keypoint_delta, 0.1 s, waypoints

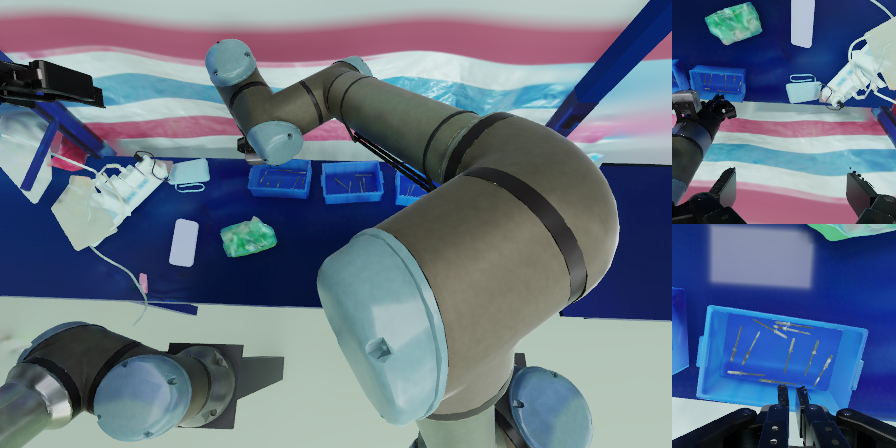R -171 689 435, 0 100 7, -100 0 -7, 9. L -360 334 306, 2 87 49, -100 2 1, 88. Camera 768, -2 93 36, 100 3 0

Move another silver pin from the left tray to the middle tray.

R500507499506500496497500497
